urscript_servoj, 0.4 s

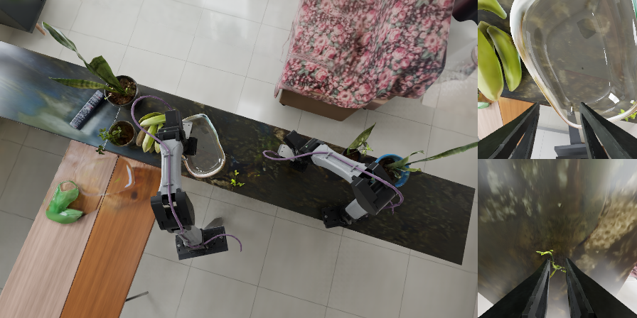R joints 31 105 59 -46 0 -26, 251 -159 27, -3 -1 -100, 83 -55 -2, 21. L joints -2 114 90 -65 0 13, 382 297 107, 3 1 -100, -26 -97 -1, 55. Camera 145 124 1134, 15 -3 -99, -19 -98 0
servoj([0.5414, 1.8350, 1.0258, -0.7975, -0.0016, -0.4471]) # right
rq_move(195) # right
servoj([-0.0337, 1.9862, 1.5762, -1.1318, -0.0056, 0.2243]) # left
rq_move(99) # left

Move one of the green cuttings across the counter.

servoj([0.5382, 1.8302, 0.9812, -0.7327, -0.0061, -0.4680]) # right
rq_move(199) # right
servoj([-0.1945, 1.8108, 1.3695, -1.0971, -0.0136, 0.0147]) # left
rq_move(102) # left
